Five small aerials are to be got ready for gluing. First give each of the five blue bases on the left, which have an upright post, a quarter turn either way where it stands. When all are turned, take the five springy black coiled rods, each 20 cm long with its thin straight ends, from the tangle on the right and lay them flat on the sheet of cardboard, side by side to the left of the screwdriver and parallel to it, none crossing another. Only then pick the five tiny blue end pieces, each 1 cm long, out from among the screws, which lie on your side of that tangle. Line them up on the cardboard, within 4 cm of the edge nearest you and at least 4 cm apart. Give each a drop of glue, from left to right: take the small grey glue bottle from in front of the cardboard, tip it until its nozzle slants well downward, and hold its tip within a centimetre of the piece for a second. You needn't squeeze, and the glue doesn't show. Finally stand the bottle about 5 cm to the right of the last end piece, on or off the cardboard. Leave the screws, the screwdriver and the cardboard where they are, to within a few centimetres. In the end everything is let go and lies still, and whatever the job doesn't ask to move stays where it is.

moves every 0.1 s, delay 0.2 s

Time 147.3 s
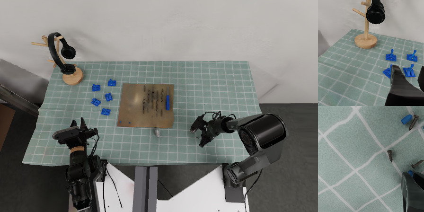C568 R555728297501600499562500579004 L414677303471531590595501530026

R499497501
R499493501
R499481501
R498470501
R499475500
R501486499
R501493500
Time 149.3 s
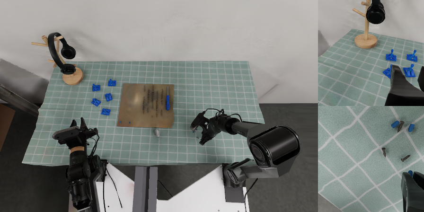C568 R552719300500600500565500576004 L414677303471531590595501530026

R461501510498513499500
R461501510498513499500
R461501510498513499500
R461501510498513500500
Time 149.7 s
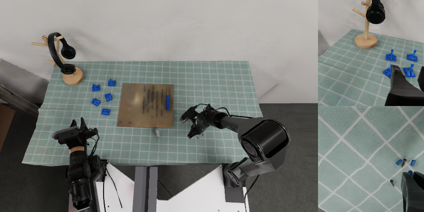C568 R539718305499600500575500566004 L414677303471531590595501530026

R461501509498512500500
R461502509498512499500
R460502509498512499500
R461502510498513499500
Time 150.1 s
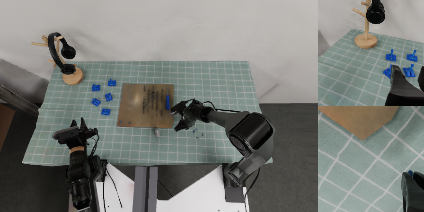C568 R526717311499600500584501554004 L414677303471531590595501530026

R461502509498513499500
R460502508498512499500
R460502506498512499500
R460502504499512499500
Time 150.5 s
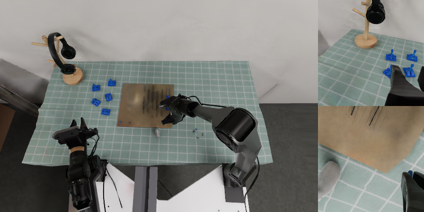C568 R512717317498600499591502541004 L414677303471531590595501530026

R459503501499513499500
R459503499498513499500
R459504495498513499500
R459504492498513499500
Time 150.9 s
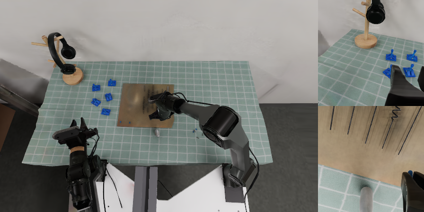C568 R498717320498600500596502527004 L414677303471531590595501530026

R459504489498513499500
R459504486499513499500
R460506485499512499500
R460507485499512499500
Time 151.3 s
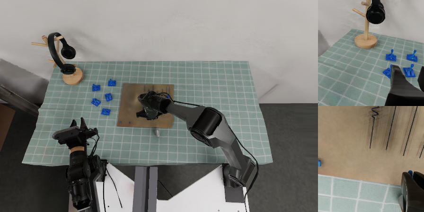C568 R484717319498600499599503511004 L414677303471531590595501530026

R466514487499510499500
R472520488499508499500
R484522491499505498500
R493522494
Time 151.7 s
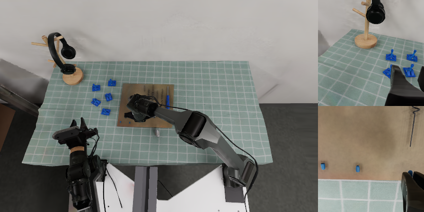C568 R472720316497600500600503499004 L414677303471531590595501530026

R499518496
R500514496
R499510497
R499508497
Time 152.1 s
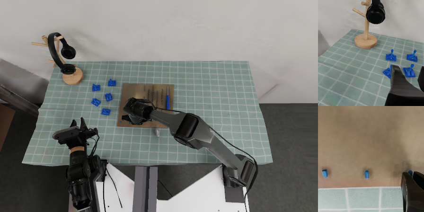C568 R471725315499600499600501496004 L414677303471531590595501530026

R499507497500499500516
R499507497500499500516
R499502497500499500509
R499497497
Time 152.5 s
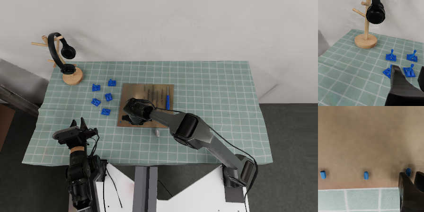C568 R471725315499600499600501496019 L414677303471531590595501530026

R506487499500501500500
R512478501500502500500
R523477505500507501500
R532482510500512501500
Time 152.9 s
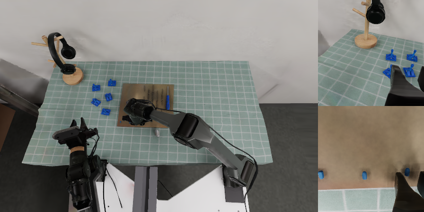C568 R472723314499600498600501496019 L414677303471531590595501530026

R538490514500516501500
R538494515500517501500
R538495512500518502500
R537495509500518502500
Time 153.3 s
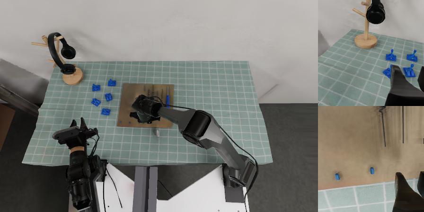C568 R485719317501600498598499482019 L414677303471531590595501530026

R537496506501518502500
R537496504501517502500
R538496502500517502500
R538496500500517502500
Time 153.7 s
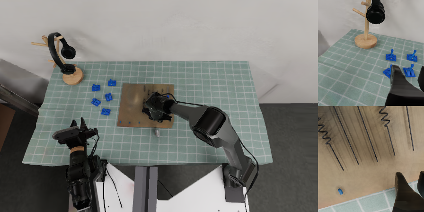C568 R499719318501600498593498463019 L414677303471531590595501530026

R539497498500516502500
R538497496501516502500
R538497494501516502500
R537497493501517502500
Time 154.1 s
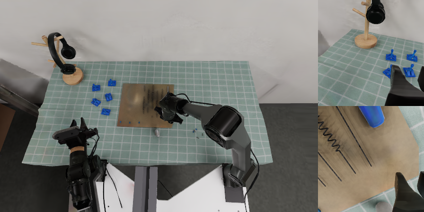C568 R514718316501600499584498446019 L414677303471531590595501530026

R538497493500517502500
R538498493500517502500
R538498493500517502500
R537498493500516502500
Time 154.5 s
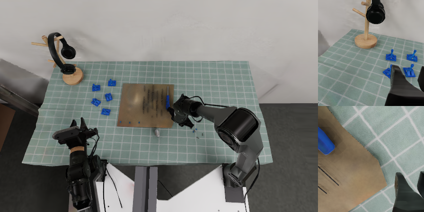C568 R526717313501600499574499433019 L414677303471531590595501530026

R524498496501511502500
R521499496501510502500
R519500497501510502500
R520500496500510501500
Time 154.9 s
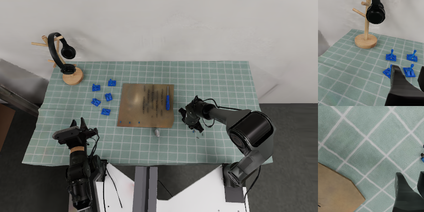C568 R538717310500600499564500423019 L414677303471531590595501530026

R516500497500508501500
R512502498500506501500
R510503498501504502500
R508503498501503501500
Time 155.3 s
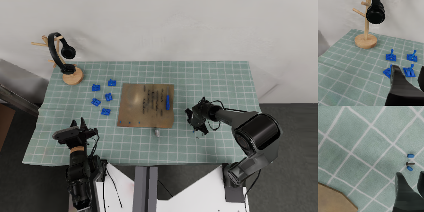C568 R543718309500600499558499419019 L414677303471531590595501530026

R507503499
R507503499
R508503499
R507503499
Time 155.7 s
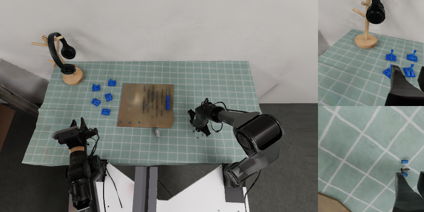C568 R545719308500600500556500417019 L414677303471531590595501530026

R504501499
hold
hold
hold
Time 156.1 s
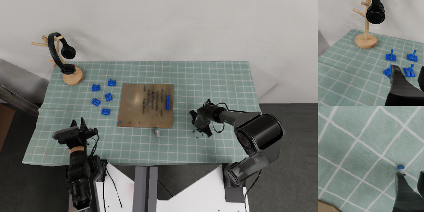C568 R547720308500600500556500417019 L414677303471531590595501530026

hold
hold
hold
hold
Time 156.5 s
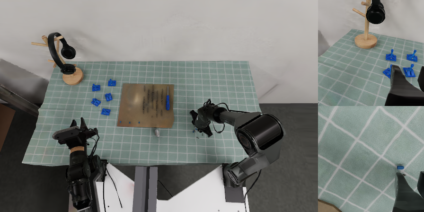C568 R547720308499600500556500417019 L414677303471531590595501530026

hold
R498509499500502501510
R496517497500504501510
R497520497499503501496
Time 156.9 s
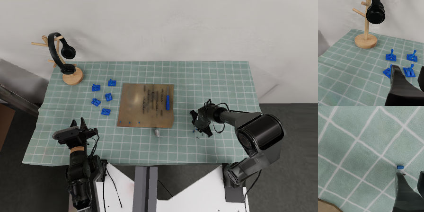C568 R547720308499600500555501417024 L414677303471531590595501530026

R498520497499502500494
R498515497
R499512497
R500510496
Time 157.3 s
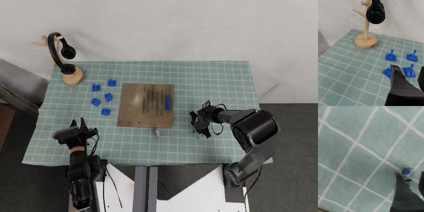C568 R546725308497600501553502415022 L414677303471531590595501530026

R500509495
R499506496
R499503497
R499502497498500499485
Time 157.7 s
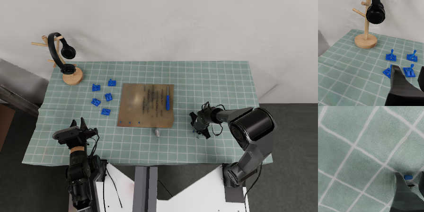C568 R547727308497600501552503415022 L414677303471531590595501530026

R499503497498500499485
R499503498499500499493
R498502498
R498502498
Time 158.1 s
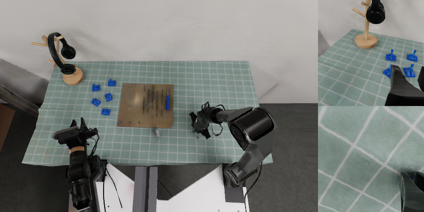C568 R547727308497600501552503415008 L414677303471531590595501530026

R499502498
R499498499
R500494499
R501482499
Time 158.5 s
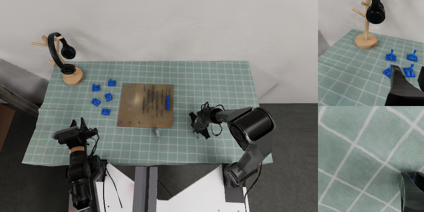C568 R546727307497600502552503415008 L414677303471531590595501530026

R501471500
R500475501
R501485500
R501493500
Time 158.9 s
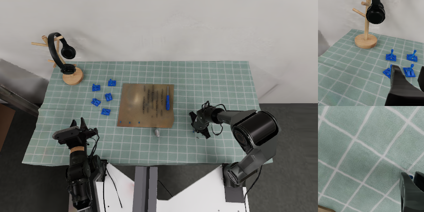C568 R545721307498600500552502415008 L414677303471531590595501530026

R501495501
R501495501
R501495501
R501496501
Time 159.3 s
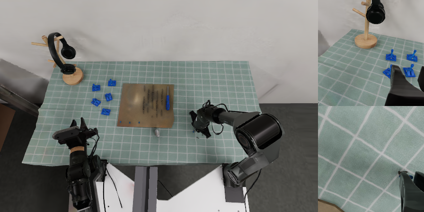C568 R546721307498600500552501415008 L414677303471531590595501530026

R500498501
hold
hold
hold
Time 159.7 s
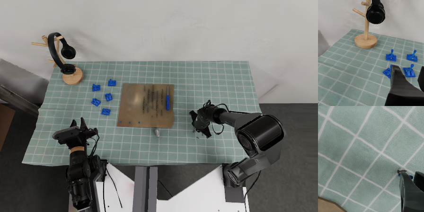C568 R546720307498600501553502415008 L414677303471531590595501530026

hold
R489499503500495500500
R477499506500490500500
R467499508500485500500
R463501506499482499500
R462502506499480499500
R462502506499480498500
